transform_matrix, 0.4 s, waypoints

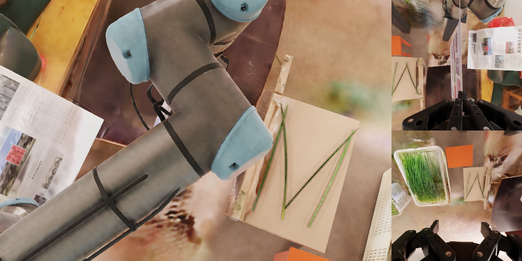R 380 -329 598, 47 4 -88, -2 100 3, 88. L 464 235 581, -1 27 -96, -12 96 27, 2. Camera 163 53 1363, 25 13 -96, 46 -89 0
right matrix: -0.882 -0.025 0.471 0.380 -0.009 0.999 0.037 -0.329 -0.471 0.028 -0.882 0.598; gripper: 0.088
left matrix: -0.993 -0.117 -0.008 0.464 -0.115 0.957 0.268 0.235 -0.024 0.267 -0.963 0.581; gripper: 0.002

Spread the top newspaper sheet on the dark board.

left matrix: -0.988 -0.153 0.003 0.558 -0.152 0.984 0.098 0.083 -0.017 0.096 -0.995 0.583; gripper: 0.000
